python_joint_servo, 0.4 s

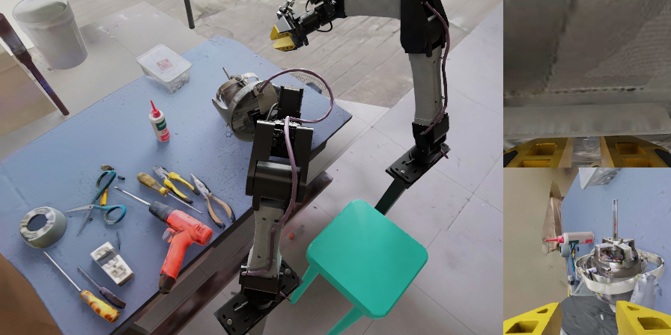R joints -2 122 98 -25 -62 38, 509 -176 183, 33 87 -36, -3 -37 -93, 35. L joints -50 109 61 10 -33 -22, 382 2 99, 85 -14 -51, -18 -98 -2, 17. Camera -120 439 840, 41 -35 -84, -63 -77 1
right.servo_j([-0.027, 2.123, 1.702, -0.438, -1.074, 0.670])
right.gripper.move(0.035)
left.servo_j([-0.867, 1.896, 1.071, 0.167, -0.582, -0.386])
left.gripper.move(0.017)

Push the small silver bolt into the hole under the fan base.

left.servo_j([-0.902, 1.841, 0.972, 0.199, -0.612, -0.411])
left.gripper.move(0.016)
